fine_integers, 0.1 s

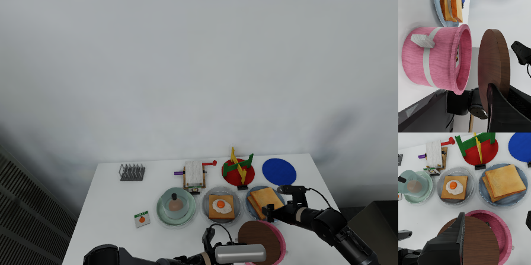R 210 -205 249, 54 24 -81, 6 -97 -25, 86. L 118 -80 176, 30 -92 -26, 8 -25 97, 11. Camera -101 59 959, 70 -2 -71, -5 -100 -2
20976,-20465,24909,-27657,259,-8238,8613,11828,-8037,17596,18186,2907,2217,1096

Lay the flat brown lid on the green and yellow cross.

20969,-20454,24901,-27657,253,-8235,8710,14639,-8171,18298,18065,3352,2603,0
